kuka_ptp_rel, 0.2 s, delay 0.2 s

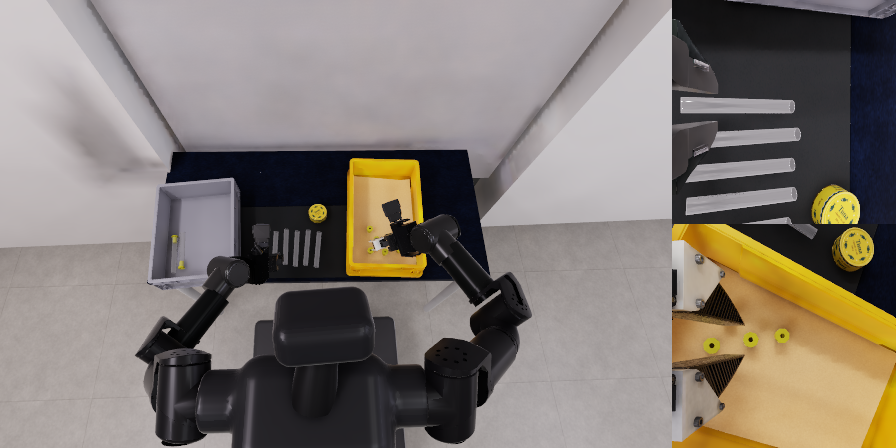R joints -35 -42 47 -89 -75 62 -25, 507 -215 103, 35 13 -93, 37 -93 0, 35. L joints -15 32 -37 -94 72 44 47, 459 187 83, 50 0 -87, 0 -100 0, 25. Camera 21 -29 1385, 39 -1 -92, -1 -100 1

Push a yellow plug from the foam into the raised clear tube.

R: PTP_REL {A1 -0.72, A2 1.43, A3 1.11, A4 2.48, A5 2.03, A6 -0.92, A7 1.72}
R: GRIP(35.8)
L: PTP_REL {A1 -1.03, A2 -1.07, A3 -0.73, A4 3.01, A5 -1.78, A6 -0.69, A7 -2.06}
